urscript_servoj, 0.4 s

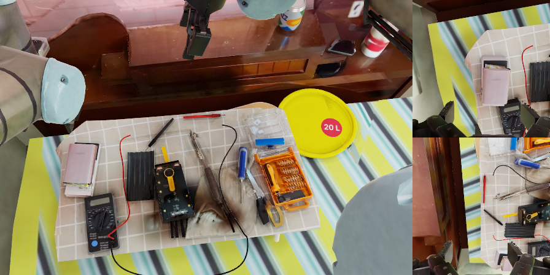R joints 99 -77 99 -114 -75 -80, 530 -15 275, 0 26 -97, -100 0 0, 75. L joints 69 -86 122 -114 -93 166, 408 273 172, -20 2 -98, -11 -99 0, 87. Camera 70 -3 840, 41 -6 -91, -7 -100 3
servoj([1.7265, -1.3505, 1.7211, -1.9956, -1.3110, -1.3945]) # right
rq_move(36) # right
servoj([1.1959, -1.4988, 2.1211, -1.9944, -1.6202, 2.8971]) # left
rq_move(2) # left

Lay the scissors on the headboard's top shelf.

servoj([1.7206, -1.3611, 1.7548, -2.0178, -1.3225, -1.3575]) # right
servoj([1.2005, -1.5067, 2.1139, -1.9815, -1.6191, 2.9011]) # left
rq_move(0) # left
